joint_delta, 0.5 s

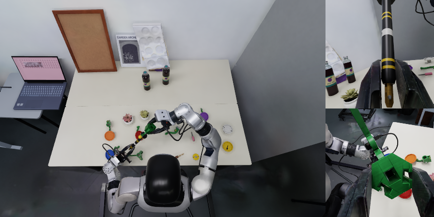R joints -98 -38 36 9 56 52 70, 240 70 322, -32 84 -43, 94 35 -2, 40. L joints 15 26 11 2 -51 -43 -75, 194 176 155, 55 -71 44, -68 -69 -25, 15. Camera -9 14 1030, 44 1 -90, 3 -100 1

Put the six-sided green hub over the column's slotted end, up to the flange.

R517520506493499491489460 L500500500501500497500485
